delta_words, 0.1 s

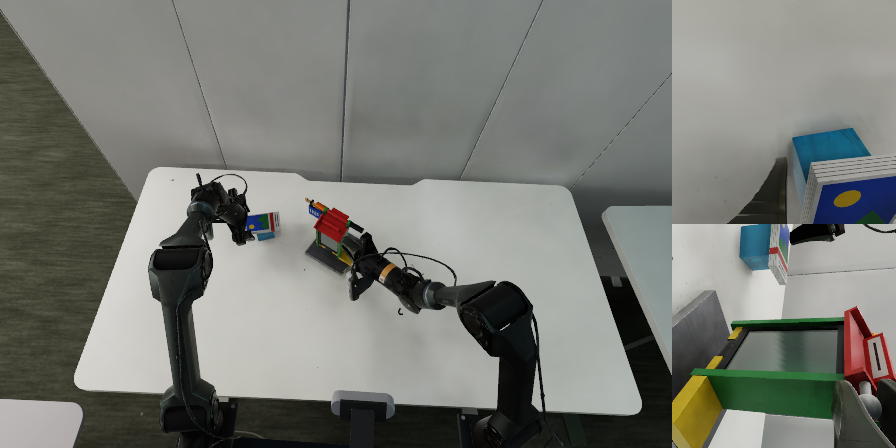R 50 884 488, -67 24 70, -9 -96 25, 15. L -232 978 602, 22 95 23, -23 -18 96, 83. Camera 1042, 2 85 53, 100 -3 0

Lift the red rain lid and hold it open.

R right 1 up 1 away 3 cw 1 close 1 L right 3 away 3 tipaway 1 cw 1 open 1
